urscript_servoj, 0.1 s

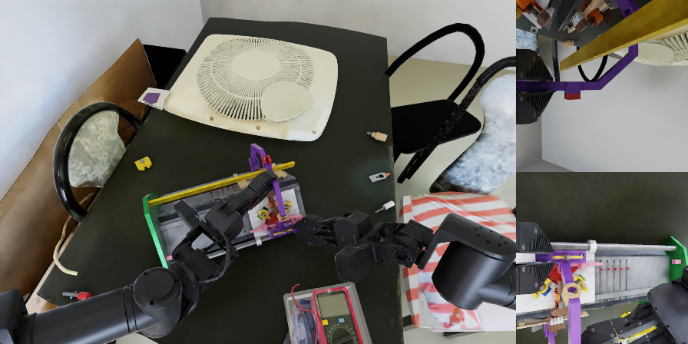R joints -28 -65 52 -136 5 28 33, 419 -60 96, 45 60 -66, 75 15 65, 10. L joints -65 56 -98 -122 154 -25 -19, 509 2 194, 66 -75 1, -1 0 100, 12. Camera 142 78 750, 57 -8 -82, -13 -99 0
servoj([-0.4876, -1.1431, 0.9150, -2.3790, 0.0926, 0.4824, 0.5696]) # right
rq_move(232) # right
servoj([-1.1275, 0.9800, -1.7113, -2.1284, 2.6903, -0.4400, -0.3379]) # left
rq_move(226) # left

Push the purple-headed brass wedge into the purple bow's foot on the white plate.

servoj([-0.4906, -1.1270, 0.9209, -2.3895, 0.0961, 0.4736, 0.5762]) # right
rq_move(255) # right
rq_move(255) # left
